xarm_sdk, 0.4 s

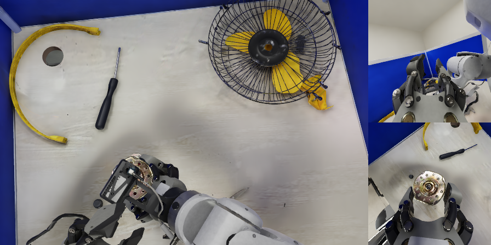R 280 157 122, 43 59 -68, 81 -59 0, 78. L 206 148 344, 41 -72 56, -74 -62 -26, 25. Camera 238 70 908, 18 -2 -98, -10 -100 0
right.set_servo_cartesian([280.3, 156.7, 122.5, 180.0, -46.9, 53.7])
right.set_gripper_position(553)
left.set_servo_cartesian([206.5, 147.7, 344.4, -24.7, -52.1, 150.2])
left.set_gripper_position(175)

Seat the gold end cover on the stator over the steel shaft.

right.set_servo_cartesian([280.7, 157.1, 98.3, 180.0, -46.9, 53.7])
right.set_gripper_position(395)
left.set_servo_cartesian([206.3, 147.5, 344.3, -24.7, -52.1, 150.2])
left.set_gripper_position(181)
